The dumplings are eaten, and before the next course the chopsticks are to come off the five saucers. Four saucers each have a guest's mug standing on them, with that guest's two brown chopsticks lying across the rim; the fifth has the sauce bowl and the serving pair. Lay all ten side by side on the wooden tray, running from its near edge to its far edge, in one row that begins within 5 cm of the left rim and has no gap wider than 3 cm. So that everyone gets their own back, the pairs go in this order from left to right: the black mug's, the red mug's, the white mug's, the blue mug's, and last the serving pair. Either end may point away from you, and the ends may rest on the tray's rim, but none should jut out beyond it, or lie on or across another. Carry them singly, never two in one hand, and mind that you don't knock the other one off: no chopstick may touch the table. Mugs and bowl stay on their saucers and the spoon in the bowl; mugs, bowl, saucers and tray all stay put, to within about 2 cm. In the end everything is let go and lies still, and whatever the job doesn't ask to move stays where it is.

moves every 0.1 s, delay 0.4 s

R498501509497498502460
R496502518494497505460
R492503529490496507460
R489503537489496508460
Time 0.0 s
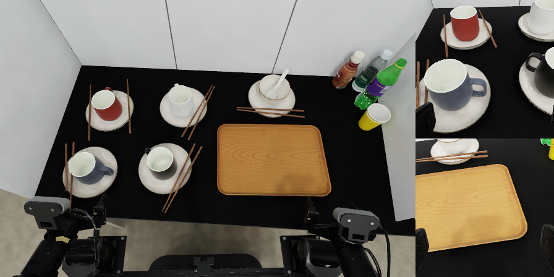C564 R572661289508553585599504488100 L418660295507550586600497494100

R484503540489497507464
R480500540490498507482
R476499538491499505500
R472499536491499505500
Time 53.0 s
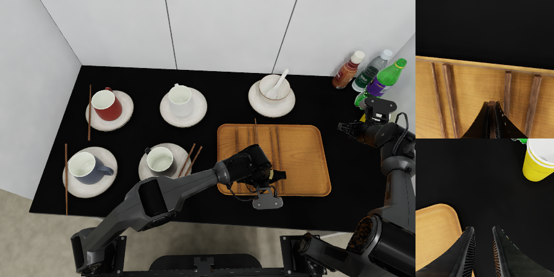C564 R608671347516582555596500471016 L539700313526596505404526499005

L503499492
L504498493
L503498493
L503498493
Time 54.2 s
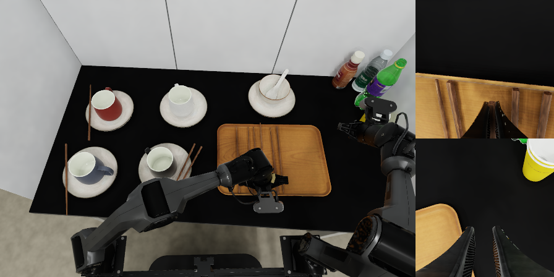C564 R608671347516582555596500471016 L541702310528596503404528502005

L500507499
L500509499
L500507499
L500504499
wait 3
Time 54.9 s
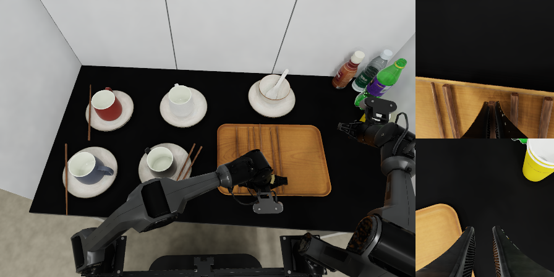C564 R608671347516582555596500471016 L541704310528596503404528502005

hold
hold
hold
hold
L500500500499500500514
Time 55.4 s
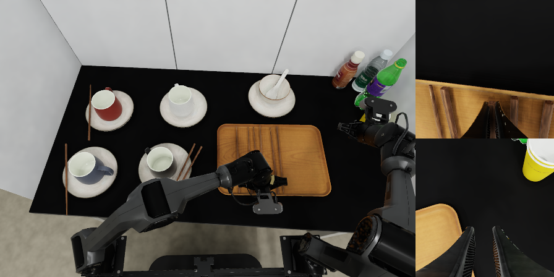C564 R608671347516582555596500471016 L541705310528596503404528502005

L500500500499500500512
L499500500499500500508
L498501501
L498501501
L498501501
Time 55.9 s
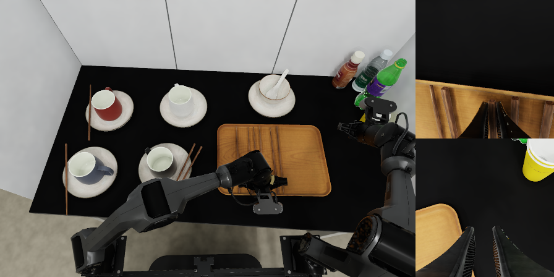C564 R608671347516582555596500471016 L542705310528596503404528502012

R492501500499500500500 L494493502499499501500
R484502500498500501500 L491485503499497501500
R473504500497500503500 L482476505498492500500
R465507498495500504500 L474469508496487499500
R460510496494500504500 L468468510495481498500
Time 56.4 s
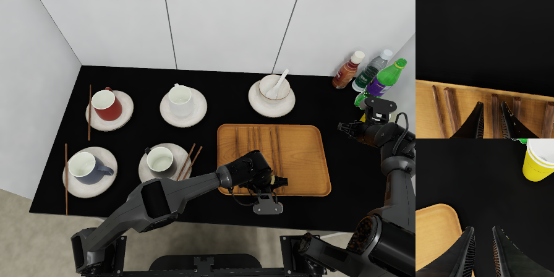C564 R608670347516582555596501471016 L542705310529596503404529503016

R459512495493500504500 L465470510494479497500
R460512494493501504500 L464474507493478497500
R460512494493501504500 L464476506493477497500
R460512493493501504500 L465478506494477496500
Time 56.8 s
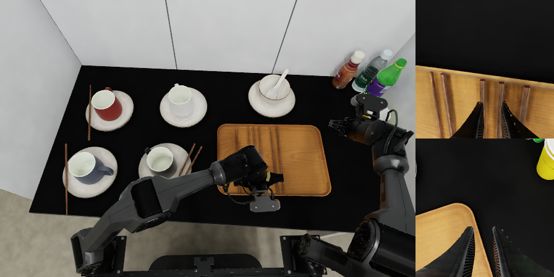C564 R599670349514583554595503470016 L536698311528596502404528495016

R460512493493501503500 L464479505494477496500
R461512493493501502500 L464481504495477496500
R462513493493501502500 L463482503495477496500
R462513493492501502500 L462484503495477495500
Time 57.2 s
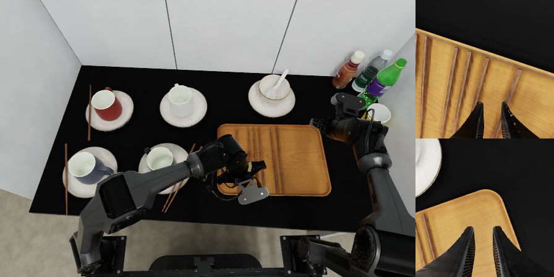C564 R586671349510585551595506470016 L522690313527596501408526470016

R462514494492501502500 L462485502495477495500
R463514494493501501500 L462486502495477495500
R463514494493502501500 L462487501495477495500
R463514494493502501500 L462488500496477495500
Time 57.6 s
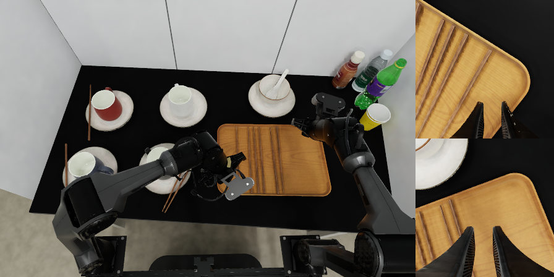C564 R572673349507588548595509469016 L509685313528596502419525448016

R463514494493502501500 L462489500496477495500
R464514494494501500500 L461490500496477495500
R464515493494501500500 L461491500497477496500
R464514493494502499500 L461491500497477496500
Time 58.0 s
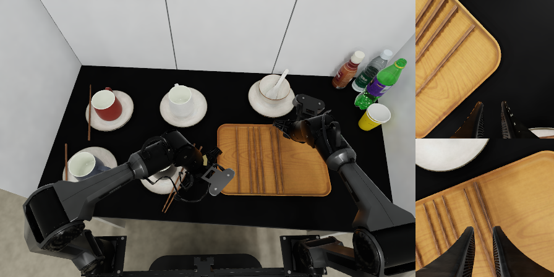C564 R558675348504590543594511467016 L495681312531595504435524428016

R464514493494502499500 L461491500497477495500
R464513494494502499500 L460492500498477495500
R465513494495502499500 L460493500498477496500
R465513494495502499500 L460494499498476496500
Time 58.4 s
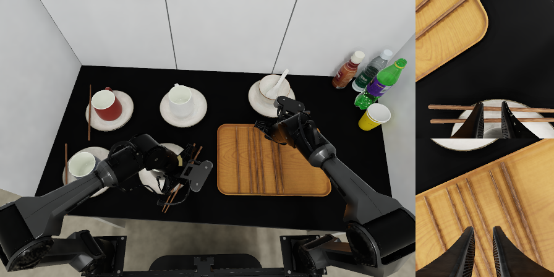C564 R545678347502592540593513466016 L481678311532594507455522413016

R465513493495502499500 L459495499498476496500
R464512494495502498500 L458496498498476496500
R464512494496502498500 L458496498498476496500
R465512493496502498500 L459497497498476496500
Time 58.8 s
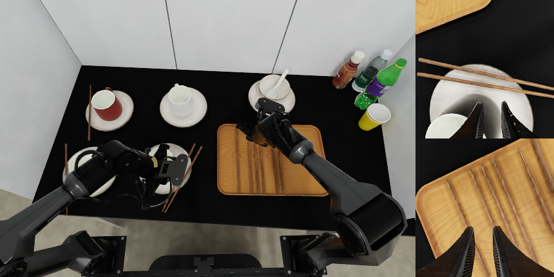C564 R532680346500593536592514463016 L467676311534593513479521405016

R466512493496502498500 L459497497498476497500
R466512493496502498500 L459498496499476497500
R465513492496502498500 L460499496499475497500
R466514491497502498500 L461500495499475497500
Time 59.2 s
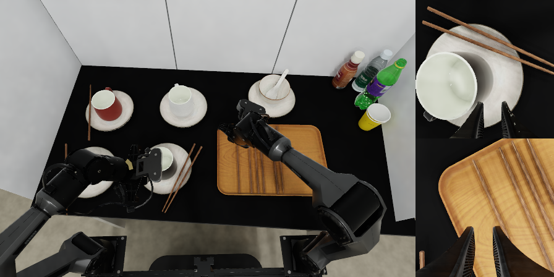C564 R518682345499594534591515461016 L453674311533592521506520402016

R466515490497502498500 L462501495499475497500
R467517490497502498500 L464501494499476497500
R467519490497502498500 L465502494500476497500
R473523491497502497500 L466503493500476497500
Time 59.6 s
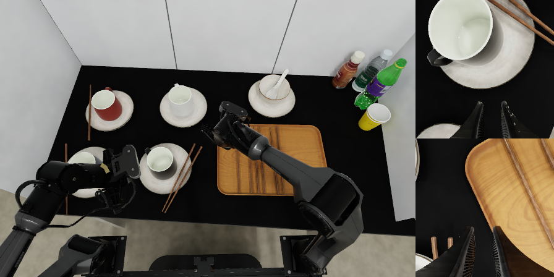C564 R505683344497594533590517459016 L439674310528592528532519407016

R479525492497502497500 L467504492500477497500
R490520494498501497500 L468505492500477498500
R498514496498501497500 L469505492500478498500
R502509497499500497500 L470506491500478498500
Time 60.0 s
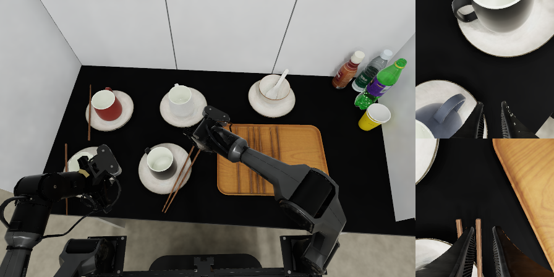C564 R492687342496595532589518457016 L426674308522591535558516420016

R503507498499500496500 L471507491500478498500
R503508498499500496500 L473508490500478497500
R503507498499500497500 L473509490500477497500
R502506498 L473510490500478497500
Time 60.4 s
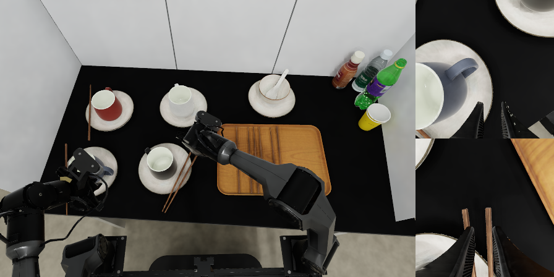C564 R488691341497595530588517455016 L415676305514591540578514440016

R502504498 L473511489500478497500
R502503499 L474512489500478497500
R502503499 L474513488500478497500
R502502499 L474514488501478496500
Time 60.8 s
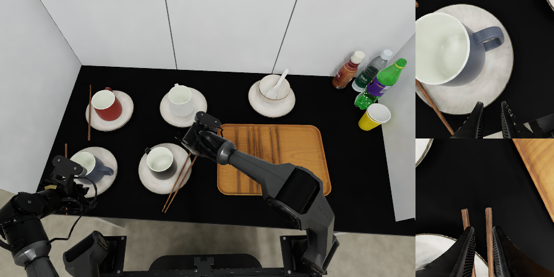C564 R487692341497595530588516455016 L406679302505591542592512463016

R502501499 L473515488501478496500
R502501499 L482510492501485498500
L484510493501487498500
L485511493501487498500
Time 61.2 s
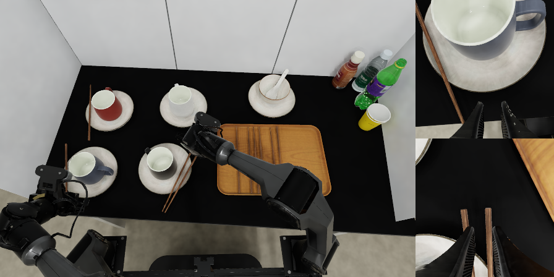C564 R487692341498595530588516456016 L398683298498591542599508488016

L484512493501487498500
L487509495501490499500
L490509497500492499500
L492509498500494499500
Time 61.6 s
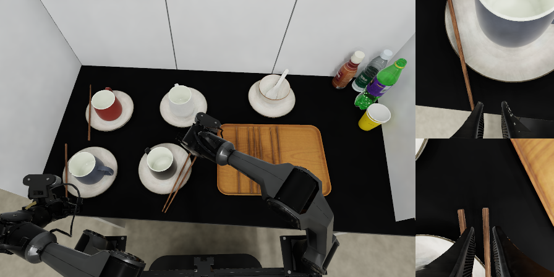C564 R488693340499596529588515456016 L392687295493591542600504507016

L492509498500494499500
L493509498500494499500
L493509499501494499500
L493509499501494499500
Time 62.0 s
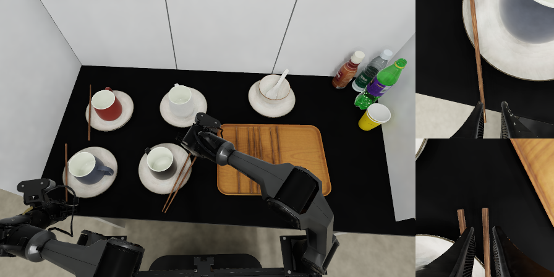C564 R488693340499596529588515456016 L389690293490591541599503517016

L493507499501495499500
L495504499500497500500
L496502500
L497501500
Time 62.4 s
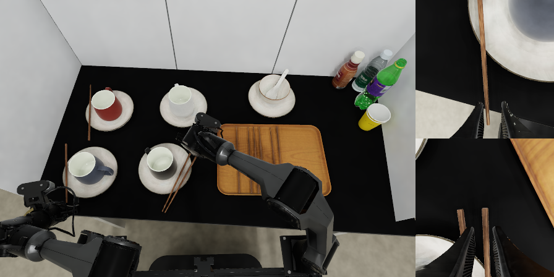C564 R488693340499596529588515456016 L388693293490591541598502521016

L497501499
L498501500
L498501500
hold
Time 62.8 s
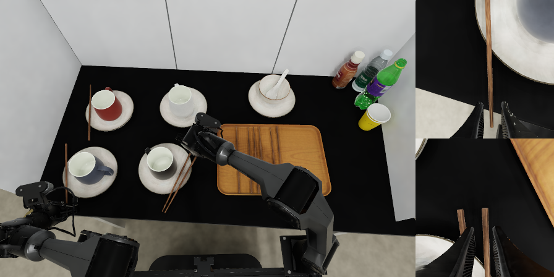C564 R488693340499596529588515456016 L387694293488590541597501524016

hold
hold
hold
R499505500
